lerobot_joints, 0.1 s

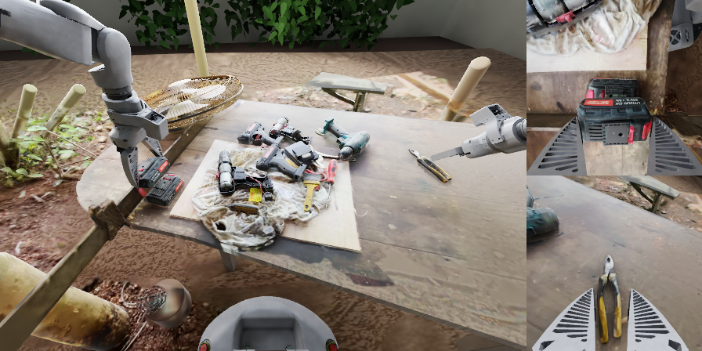R joints 67 -69 -152 -60 86 -20 28, 632 -622 73, 58 2 -82, 21 -97 12, 57. L joints -83 47 155 -95 -28 12 -62, 522 376 109, 1 12 -99, -97 24 2, 115. Base. Head 0 45. Camera 47 24 559, 71 0 -71, 0 -100 0
{"right_j1.pos": 67.1, "right_j2.pos": -69.3, "right_j3.pos": -151.9, "right_j4.pos": -60.1, "right_j5.pos": 85.7, "right_j6.pos": -20.4, "right_j7.pos": 27.7, "right_grip.pos": 48, "left_j1.pos": -82.9, "left_j2.pos": 46.7, "left_j3.pos": 155.0, "left_j4.pos": -94.6, "left_j5.pos": -28.3, "left_j6.pos": 11.8, "left_j7.pos": -62.2, "left_grip.pos": 96, "forward.pos": 0.0, "left.pos": 0.0, "turn_left.pos": 0.0, "pan.pos": 0.0, "tilt.pos": 45.4}

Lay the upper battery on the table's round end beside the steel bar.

{"right_j1.pos": 67.1, "right_j2.pos": -69.3, "right_j3.pos": -151.9, "right_j4.pos": -60.1, "right_j5.pos": 85.7, "right_j6.pos": -20.4, "right_j7.pos": 27.7, "right_grip.pos": 49, "left_j1.pos": -84.1, "left_j2.pos": 46.8, "left_j3.pos": 155.0, "left_j4.pos": -94.6, "left_j5.pos": -28.4, "left_j6.pos": 11.3, "left_j7.pos": -63.5, "left_grip.pos": 62, "forward.pos": 0.0, "left.pos": 0.0, "turn_left.pos": 0.0, "pan.pos": 0.0, "tilt.pos": 45.3}
